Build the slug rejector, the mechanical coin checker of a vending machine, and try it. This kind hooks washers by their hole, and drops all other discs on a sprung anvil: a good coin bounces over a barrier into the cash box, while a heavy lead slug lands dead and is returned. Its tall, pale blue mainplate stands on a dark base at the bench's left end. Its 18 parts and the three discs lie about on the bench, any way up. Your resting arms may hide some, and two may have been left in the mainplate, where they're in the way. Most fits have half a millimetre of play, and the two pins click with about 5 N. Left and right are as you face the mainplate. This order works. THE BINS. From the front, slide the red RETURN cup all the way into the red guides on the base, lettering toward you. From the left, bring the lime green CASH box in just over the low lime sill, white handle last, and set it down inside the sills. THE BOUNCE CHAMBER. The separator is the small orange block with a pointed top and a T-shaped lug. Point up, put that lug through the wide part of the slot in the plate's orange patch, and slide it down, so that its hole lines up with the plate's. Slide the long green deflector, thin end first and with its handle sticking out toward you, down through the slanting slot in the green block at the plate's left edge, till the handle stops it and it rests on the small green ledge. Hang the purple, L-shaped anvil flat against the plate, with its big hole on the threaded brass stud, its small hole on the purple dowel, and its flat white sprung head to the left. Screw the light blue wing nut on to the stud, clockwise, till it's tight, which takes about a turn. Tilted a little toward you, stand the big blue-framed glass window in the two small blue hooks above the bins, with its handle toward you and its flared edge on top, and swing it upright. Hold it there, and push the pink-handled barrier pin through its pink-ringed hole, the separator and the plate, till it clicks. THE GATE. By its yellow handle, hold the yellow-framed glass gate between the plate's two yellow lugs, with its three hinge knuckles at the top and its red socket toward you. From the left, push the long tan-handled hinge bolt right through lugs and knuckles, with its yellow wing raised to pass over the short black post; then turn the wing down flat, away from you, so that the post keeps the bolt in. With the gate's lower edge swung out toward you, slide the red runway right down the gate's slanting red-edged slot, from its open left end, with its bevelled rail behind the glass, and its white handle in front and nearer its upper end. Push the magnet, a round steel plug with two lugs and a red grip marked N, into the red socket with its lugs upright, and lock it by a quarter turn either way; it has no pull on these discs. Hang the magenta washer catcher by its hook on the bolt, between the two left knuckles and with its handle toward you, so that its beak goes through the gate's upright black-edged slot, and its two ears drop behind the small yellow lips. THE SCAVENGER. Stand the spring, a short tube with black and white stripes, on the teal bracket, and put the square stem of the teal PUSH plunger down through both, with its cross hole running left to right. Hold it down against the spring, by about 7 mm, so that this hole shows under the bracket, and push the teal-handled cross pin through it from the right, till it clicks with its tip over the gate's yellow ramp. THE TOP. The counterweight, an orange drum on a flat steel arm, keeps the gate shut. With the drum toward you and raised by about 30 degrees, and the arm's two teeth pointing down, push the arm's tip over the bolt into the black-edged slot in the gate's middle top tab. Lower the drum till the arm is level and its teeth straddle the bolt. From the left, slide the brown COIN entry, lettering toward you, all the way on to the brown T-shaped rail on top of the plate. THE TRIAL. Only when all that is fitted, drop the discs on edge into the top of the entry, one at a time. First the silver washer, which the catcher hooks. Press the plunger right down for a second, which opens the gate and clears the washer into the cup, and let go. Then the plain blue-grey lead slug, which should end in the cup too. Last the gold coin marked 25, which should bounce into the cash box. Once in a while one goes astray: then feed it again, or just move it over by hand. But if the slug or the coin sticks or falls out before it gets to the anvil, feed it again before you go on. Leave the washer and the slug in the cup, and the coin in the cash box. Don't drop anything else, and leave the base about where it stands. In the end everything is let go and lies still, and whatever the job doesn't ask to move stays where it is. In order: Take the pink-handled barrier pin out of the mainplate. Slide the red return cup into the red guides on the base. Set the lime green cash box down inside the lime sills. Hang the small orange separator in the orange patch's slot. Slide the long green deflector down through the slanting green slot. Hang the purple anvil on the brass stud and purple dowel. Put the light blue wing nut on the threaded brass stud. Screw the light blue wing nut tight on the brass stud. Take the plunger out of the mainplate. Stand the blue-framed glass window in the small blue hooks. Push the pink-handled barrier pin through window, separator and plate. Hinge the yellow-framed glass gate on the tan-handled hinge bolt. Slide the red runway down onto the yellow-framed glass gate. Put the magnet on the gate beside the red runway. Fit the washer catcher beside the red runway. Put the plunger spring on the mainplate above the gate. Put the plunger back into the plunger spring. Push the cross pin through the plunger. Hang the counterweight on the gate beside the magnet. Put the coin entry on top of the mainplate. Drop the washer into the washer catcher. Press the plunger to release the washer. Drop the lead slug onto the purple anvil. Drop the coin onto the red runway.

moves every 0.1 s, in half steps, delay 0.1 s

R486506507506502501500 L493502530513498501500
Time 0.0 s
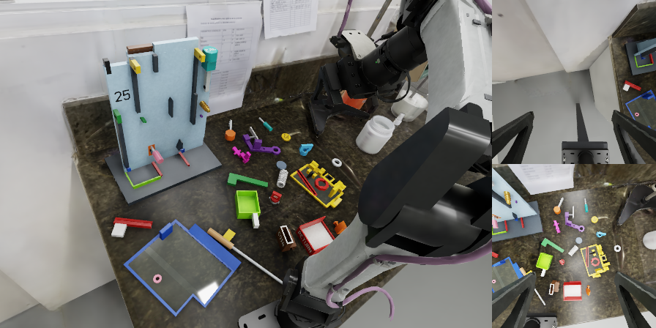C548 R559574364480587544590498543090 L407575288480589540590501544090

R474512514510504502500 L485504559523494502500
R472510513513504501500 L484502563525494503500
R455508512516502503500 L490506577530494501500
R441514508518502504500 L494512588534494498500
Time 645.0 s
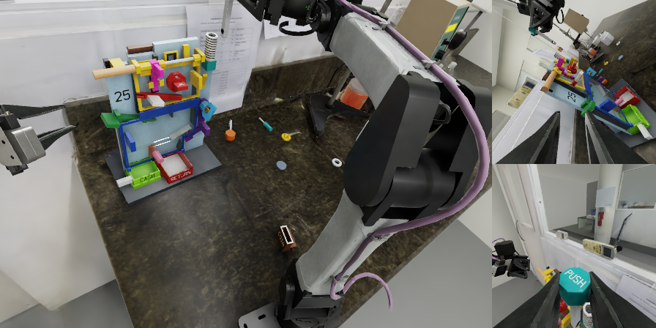C548 R499538379401501513514502599030 L447584334572502569537583459028

hold
hold
hold
hold
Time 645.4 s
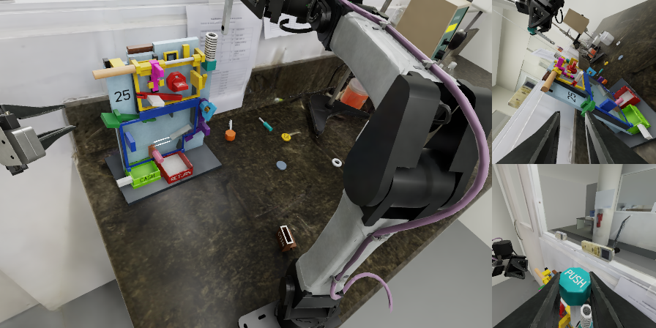C548 R498537379401501514514501599030 L447584334572502569537583459028

R495500506
R489498515501502503490
R483498523
R480500528
R487504527
R489506524499500502490
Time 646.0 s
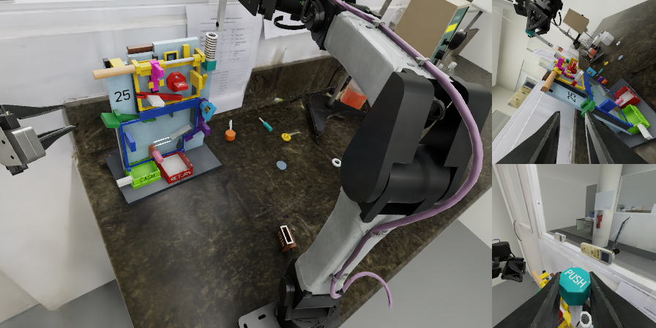C548 R496537381401500514514500599030 L447584334572502569537583459028

R490504522
R488504521
R492504518
R493506514
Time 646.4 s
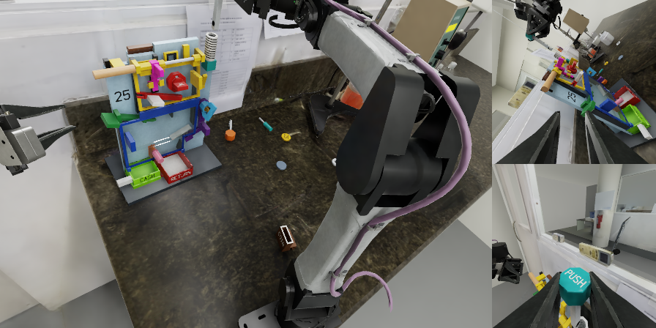C548 R494538383401499514514501599030 L447584334572502569537583459028

R493510514
R492514516
R495514515
R498512514
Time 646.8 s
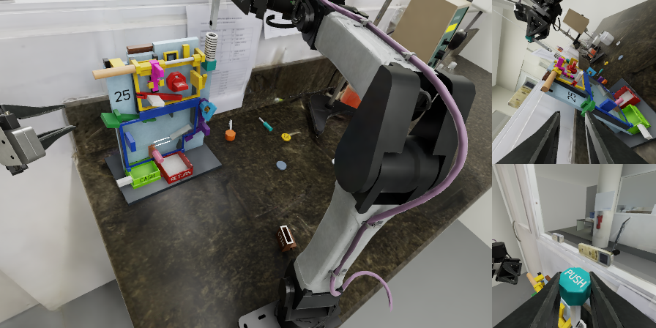C548 R493538384401499514514500599030 L447584334572502569537583459028

R499510511
R499508511
R499510511
R499510511
R500508509
R500504504
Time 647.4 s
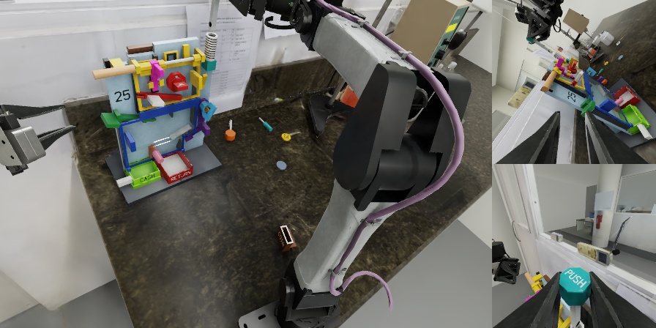C548 R493540385401499514514501599030 L447584334572502569537583459028

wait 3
R500502500
R502508501
R502508501
R502510501
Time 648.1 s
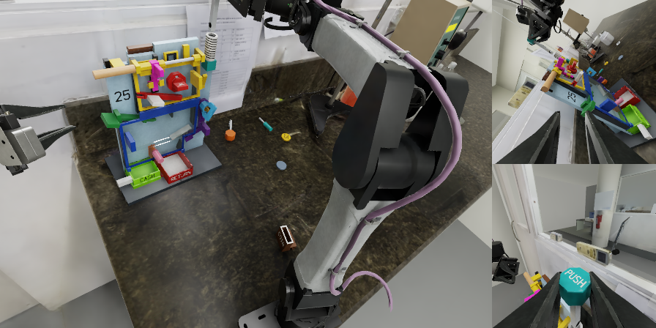C548 R493539386401499514514499599030 L447584334572502569537583459028

R502512501
R502512501
R502512501
R502512501
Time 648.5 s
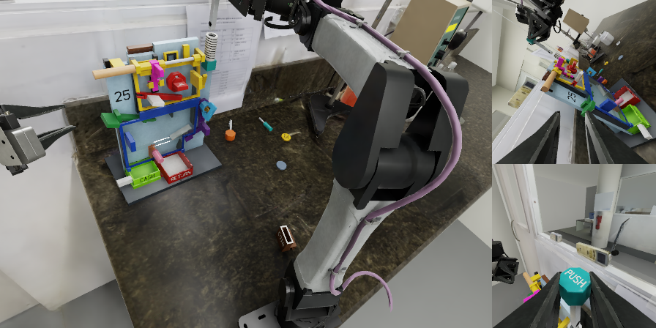C548 R493539386401499514514499599030 L447584334572502569537583459028

R502512501
R502508501
R503504499
hold
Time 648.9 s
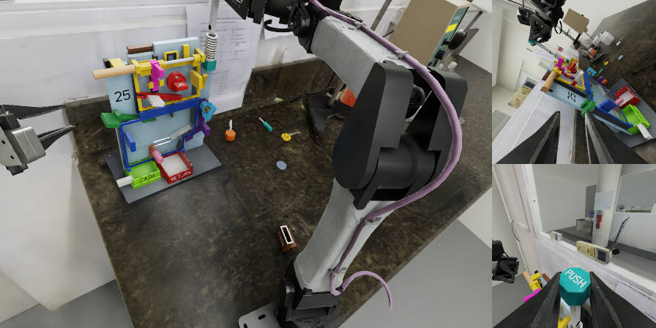C548 R493541386401499514514500599030 L447584334572502569537583459028

hold
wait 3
R501502498
R502506496
R502506496
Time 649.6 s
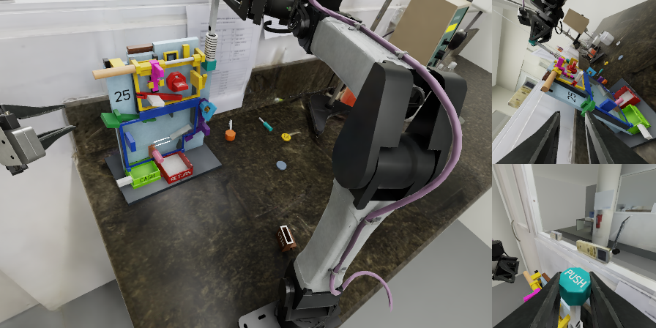C548 R493542386401499514514501599030 L447584334572502569537583459028

hold
R500494496
R500492496
R500492496
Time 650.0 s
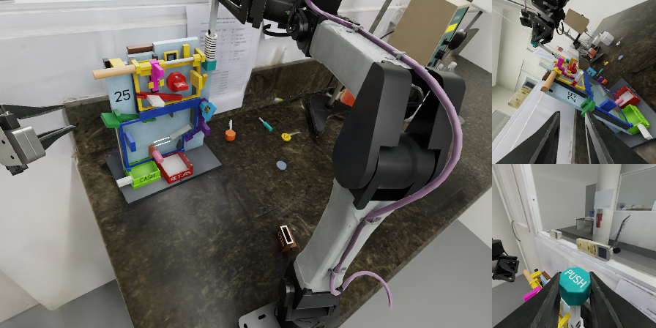C548 R493543386401499514514502599030 L447584334572502569537583459028

R502492496
R502494496
R500494496
R499494497
R501494498
R501494498
R501494498
R501494498
R499494497
R499494497
R501494498
R501496498
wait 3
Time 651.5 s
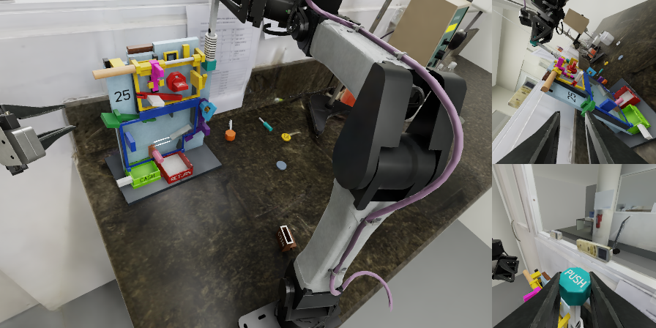C548 R493542386401499514514501599030 L447584334572502569537583459028

hold
R500508500
R500518500504500500490
R500530500
R500542500
R501536503
R501532503
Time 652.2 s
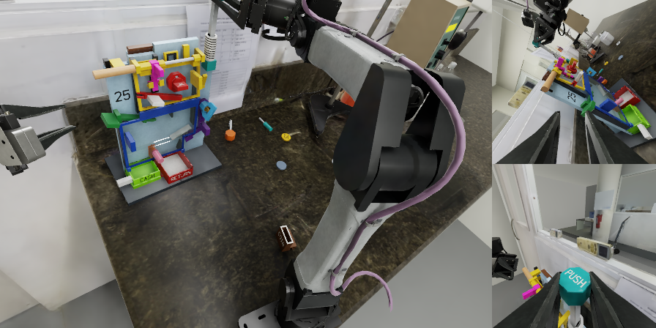C548 R493546385401499514514500599030 L447584334572502569537583459028

R501528503
R501532503
R501530503
R501528503498500499490
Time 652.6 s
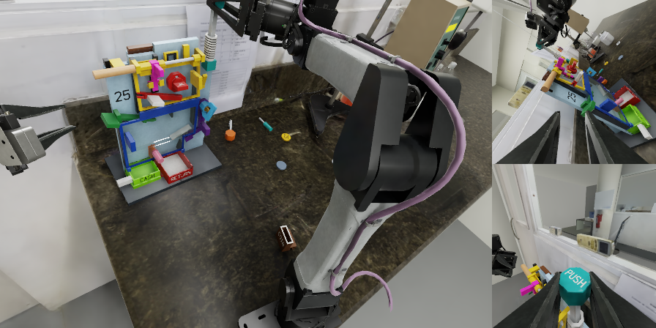C548 R493549385401499514514499599030 L447584334572502569537583459028

R501530503
R501532503496500498490
R501530503
R501522503
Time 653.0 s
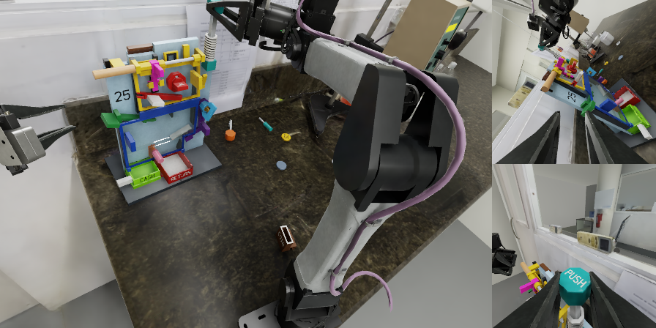C548 R493551385401499514514500599030 L447584334572502569537583459028

R501520503
R501520503
R501520503
R501520503
R501516503
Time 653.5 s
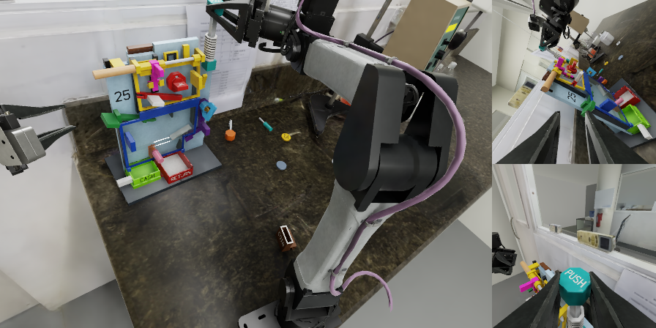C548 R493552385401499514514501599030 L447584334572502569537583459028

R501510503
R501506503
R501506503
R501504503
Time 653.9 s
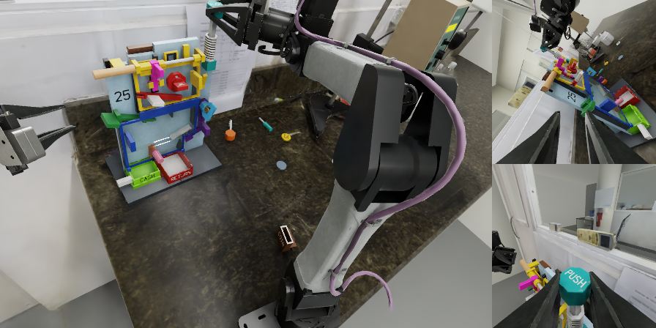C548 R493553385401500514514500599030 L447584334572502569537583459028

R501504503
R501504503
R501504503
R501504503
R499504502
R499504502
R499504502
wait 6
R499502502
R499502502
R499502502
R499504502
hold
hold
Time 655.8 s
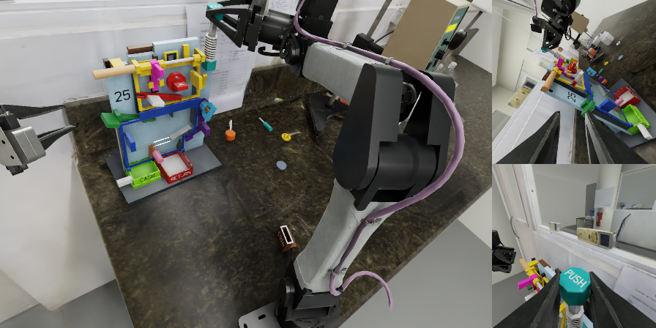C548 R493554385401500514514501599030 L447584334572502569537583459028

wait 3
R499502502
R499506502
R499506502
hold
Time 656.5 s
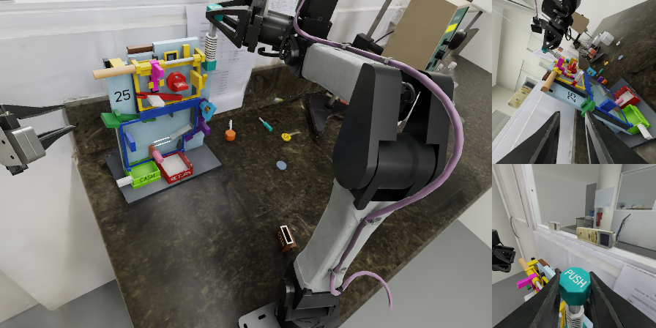C548 R493554386401500514514501599030 L447584334572502569537583459028

hold
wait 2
R500504500499500502509
R500510500
R500514500
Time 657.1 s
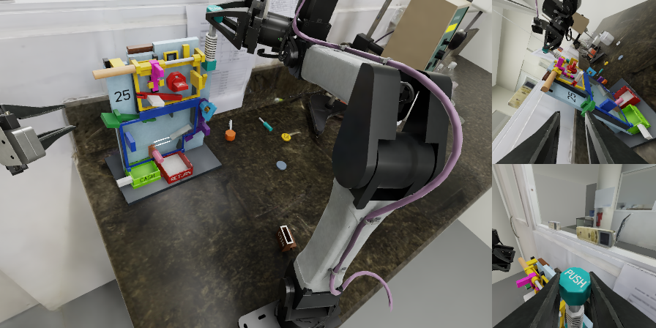C548 R493555385401499514514499599030 L447584334572502569537583459028

R500518500
R499524502
R499526502
R499520502
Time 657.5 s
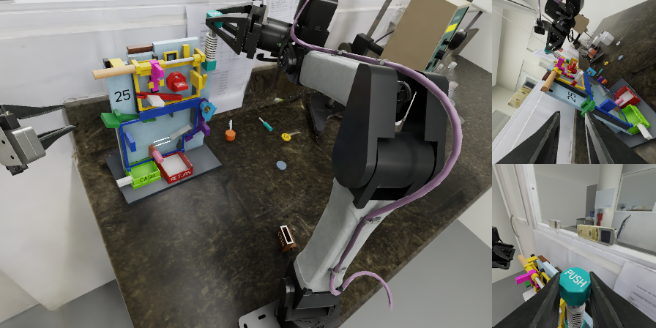C548 R493558386401499514514500599030 L447584334572502569537583459028

R499516502
R500516500
R500516500
R498512499
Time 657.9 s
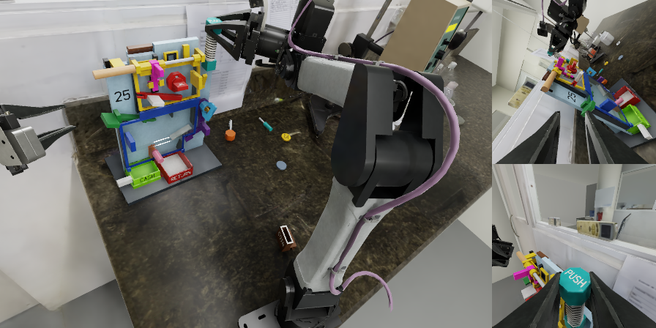C548 R493561386401499514514500599030 L447584334572502569537583459028

R498506499
hold
hold
hold
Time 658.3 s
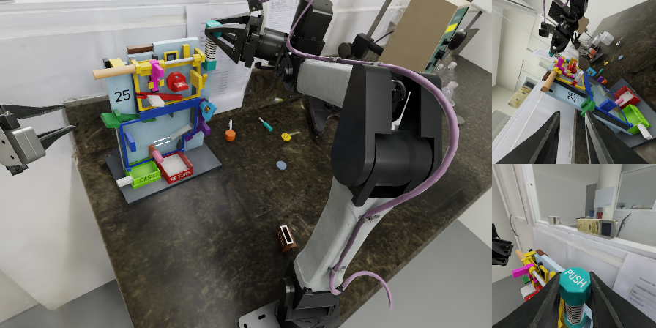C548 R493561386401499514514500599030 L447584334572502569537583459028

R500500500500500500523
R500500500500500500523
R500500500500500500513
hold
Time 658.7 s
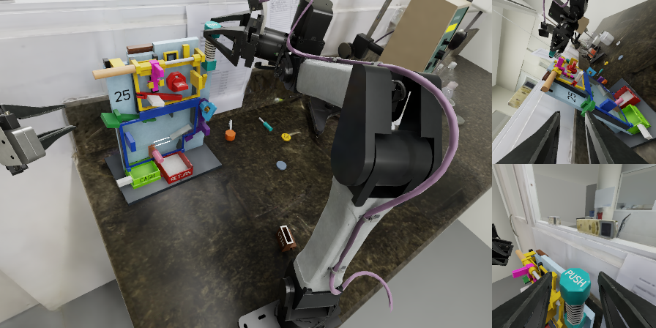C548 R493561386401499514514500599052 L447584334572502569537583459028

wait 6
R518502495498498499500
R537502491
R554508494496502498500
R564508499494508499500
R565512502491516496500
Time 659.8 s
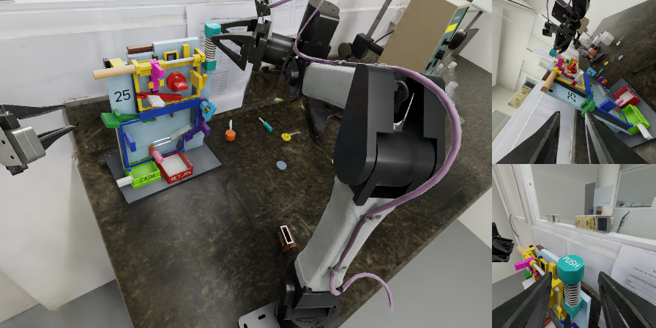C548 R502565387402500518518505598053 L447584334572502569537583459028

R565514506489524495500
R566518509488530492500
R570526515488534488500
R555522515490528489500
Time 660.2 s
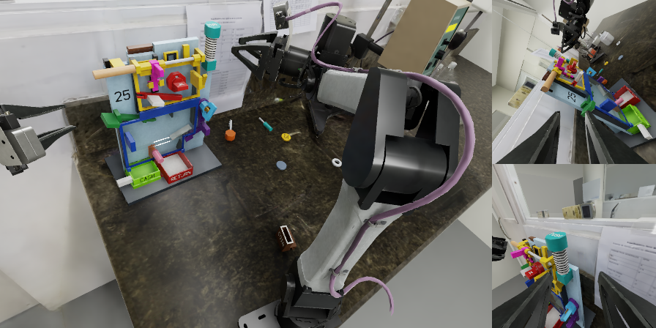C548 R511570389404504529529512595053 L447584334572502569537583459028

R555532519489530486500
R557538520488530483500
R555534519491528482500
R558538523490528480496
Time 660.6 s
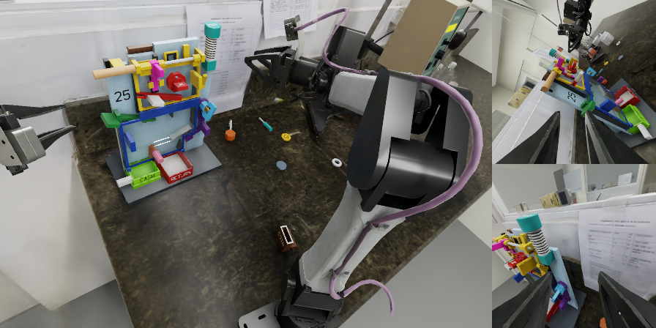C548 R520577393410514542544518588053 L447584334572502569537583459028

R557542524489528477500
R552538526490526478500
R554544530490526475500
R556556535488526474500
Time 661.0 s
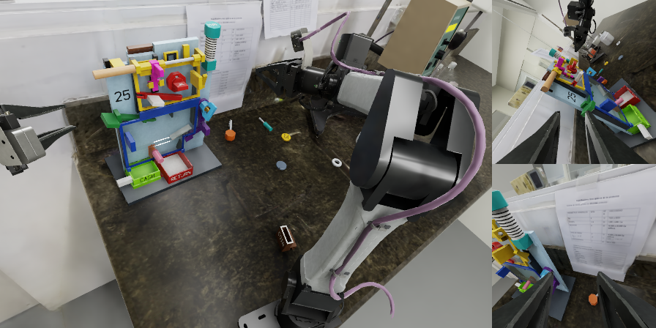C548 R527584397418525552557520580049 L447584334572502569537583459028

R553556534487524476500
R555562534486522474494
R553562534485522471494
R549554532487520472500
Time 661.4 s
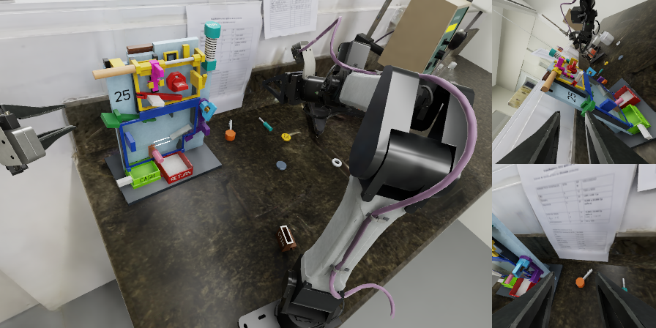C548 R535595402428539558568520571044 L447584334572502569537583459028

R550560530485520471500
R550564530483518470500
R548560529484516473500
R546564528481516469494
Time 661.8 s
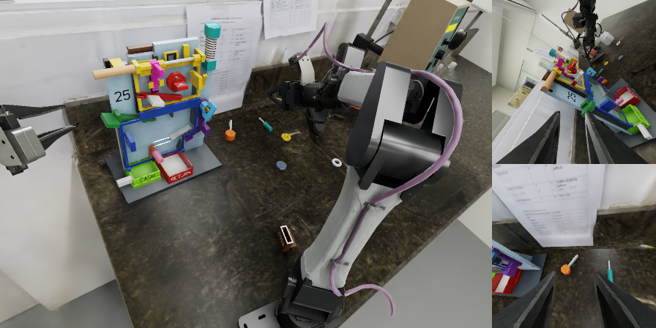C548 R541606406440554559576517562044 L447584334572502569537583459028

R545568526480514468494
R540556523483512470500
R536562521480510468500
R534568522476508467500
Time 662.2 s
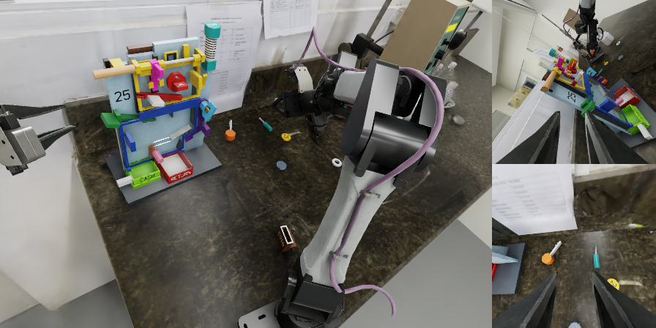C548 R547617409452568556583513554038 L447584334572502569537583459028

R526556521480506471500
R517562517477504469500
R512562512474502470500
R511548514477500474500
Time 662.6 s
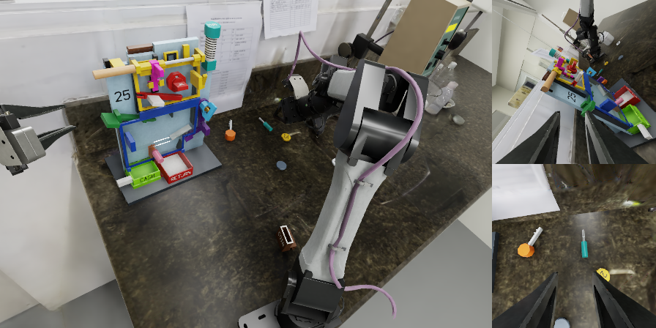C548 R551628413465580549587508549038 L447584334572502569537583459028

R508546511478500476500
R506540507480498477500
R503534508483498481500
R499526506485496484500
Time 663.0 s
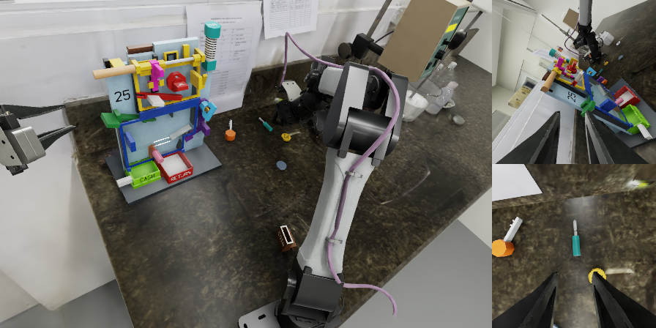C548 R553635416474587542588503548038 L447584334572502569537583459028

R496518505490496489500
R497510507493496490500
R493506510494494493500
R491506514496494494500
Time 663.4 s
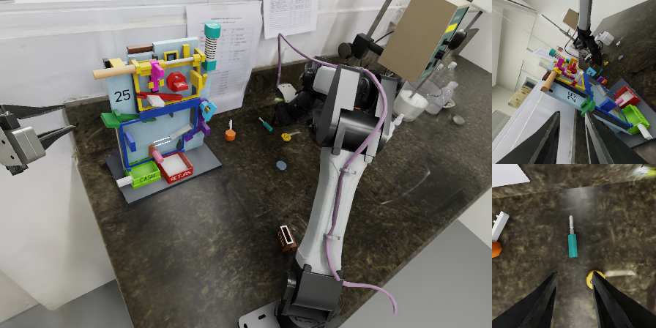C548 R553638418478590538588502548038 L447584334572502569537583459028

R489506515498494495500
R489508510496494494500
R490504507497494496500
R491500505497494496500
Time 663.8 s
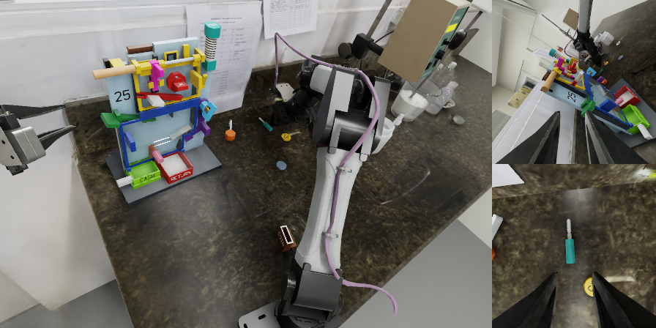C548 R553640420479590537588500548038 L447584334572502569537583459028

R491498500
R493498501
R492498498
R491498500
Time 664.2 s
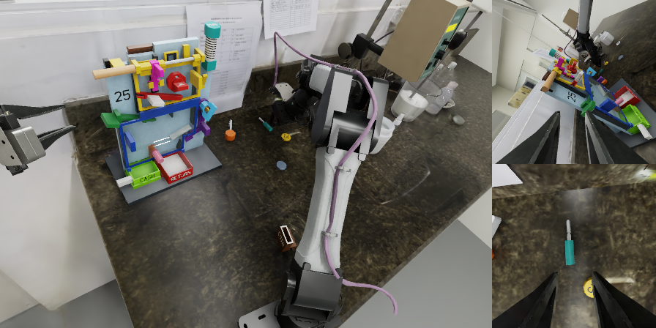C548 R553639420479591537587500548038 L447584334572502569537583459028

R493498501
R496498500
hold
hold
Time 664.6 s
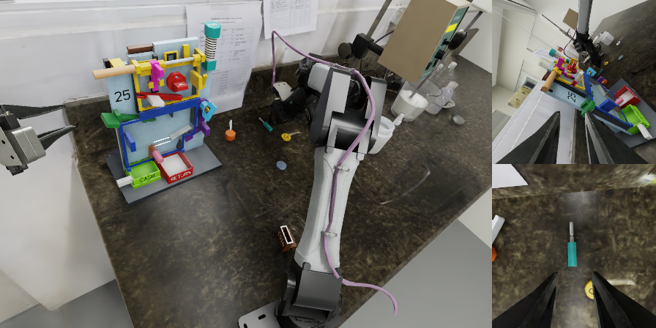C548 R551639420479591536586500550038 L447584334572502569537583459028

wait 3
R494514508502498501500
R489526515
R487530518503496499500
R486528520
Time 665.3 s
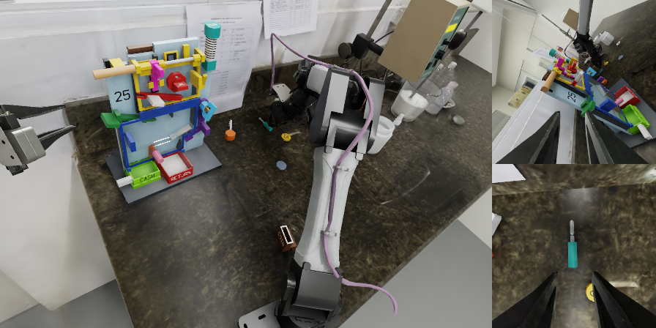C548 R551643421479592534586501551038 L447584334572502569537583459028

R488518521504496500500
R492508521506498501500
R493508519506500501500
R493504514
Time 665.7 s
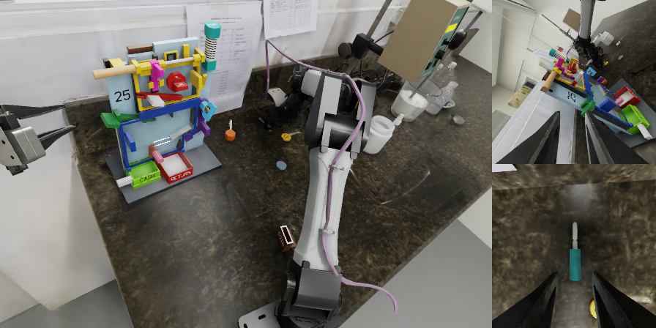C548 R550646422479592534585500552038 L447584334572502569537583459028

R494508513
R492512512
R492512512
R493508510
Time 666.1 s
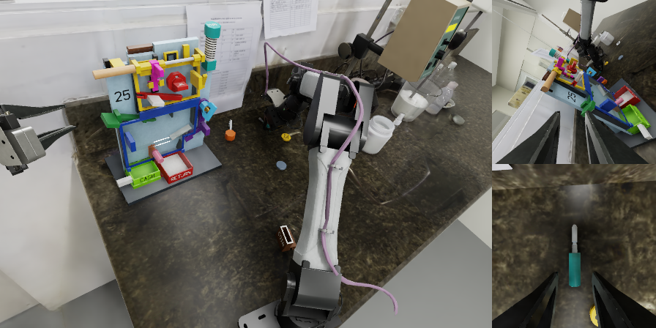C548 R549648423479591535585500553038 L447584334572502569537583459028

R494504508
R497500507
R499498506
R498500504
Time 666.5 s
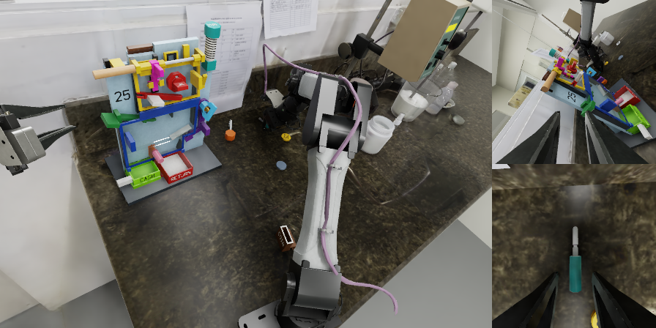C548 R549648424479591536585499553038 L447584334572502569537583459028

hold
hold
hold
R499502497
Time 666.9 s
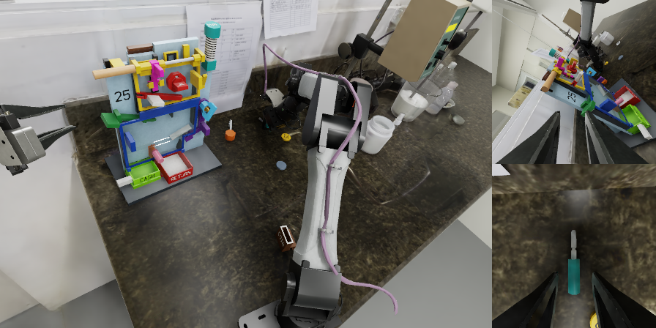C548 R548648424479591537585499552038 L447584334572502569537583459028

R499502497
R500504496
R500504496
R499502497
hold
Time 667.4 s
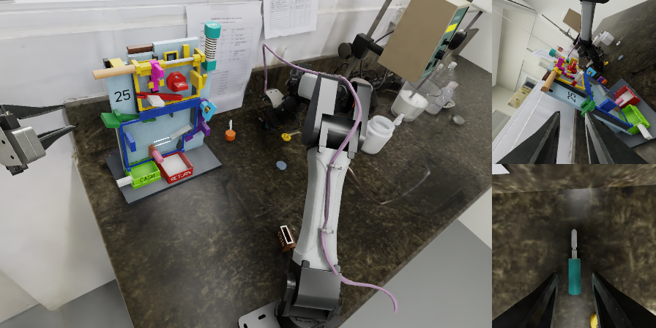C548 R548649424479591536585499552038 L447584334572502569537583459028

R500500500498498499462
R500500500498498499462
R500498500498498499485
R500500500498498499489
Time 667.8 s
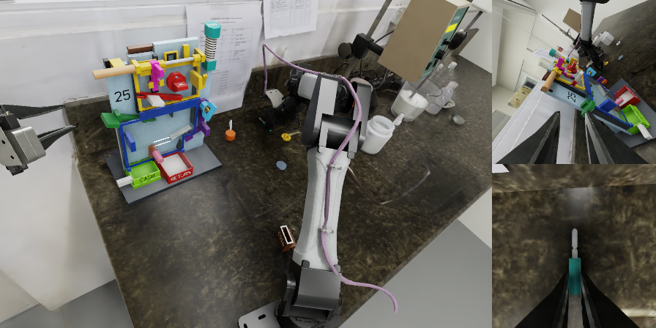C548 R548649424479591536585500552012 L447584334572502569537583459028

R500500500500500500489
R500500500500500500489
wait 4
R499482497 L488494507497498501500
R498466495500498500490 L476486518492494503500
